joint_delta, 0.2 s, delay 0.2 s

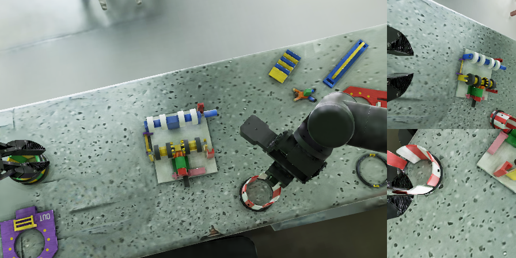R joints -117 -63 126 -125 -138 62 -46, 284 -244 105, 0 0 -100, 62 -78 0, 6. L joints -101 90 -97 -119 43 34 -61, 401 301 212, 14 -56 -82, -97 -25 0, 26. Camera 148 -13 1018, 31 -5 -95, -17 -99 0

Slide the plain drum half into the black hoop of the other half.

R504509505494486482481494 L500500500500500500500501
